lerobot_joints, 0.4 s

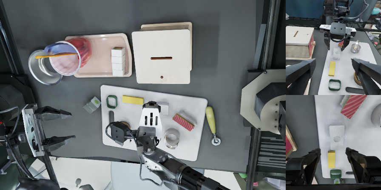R joints 5 5 29 -3 44 15, -29 -96 65, 2 19 -98, -99 13 1, 56. L joints 7 -30 64 29 -21 -29, 4 114 214, -7 -96 -28, -100 5 8, 61. Camera 352 -250 714, -43 24 -87, -10 -97 -22
{"right_j1.pos": 4.7, "right_j2.pos": 4.9, "right_j3.pos": 29.1, "right_j4.pos": -2.7, "right_j5.pos": 43.7, "right_j6.pos": 14.7, "right_grip.pos": 91, "left_j1.pos": 6.7, "left_j2.pos": -29.9, "left_j3.pos": 64.3, "left_j4.pos": 29.3, "left_j5.pos": -20.8, "left_j6.pos": -29.0, "left_grip.pos": 100}

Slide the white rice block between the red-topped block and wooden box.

{"right_j1.pos": 6.3, "right_j2.pos": 3.0, "right_j3.pos": 33.0, "right_j4.pos": -3.4, "right_j5.pos": 42.1, "right_j6.pos": 16.8, "right_grip.pos": 94, "left_j1.pos": 6.7, "left_j2.pos": -29.9, "left_j3.pos": 64.3, "left_j4.pos": 29.3, "left_j5.pos": -20.8, "left_j6.pos": -29.0, "left_grip.pos": 100}
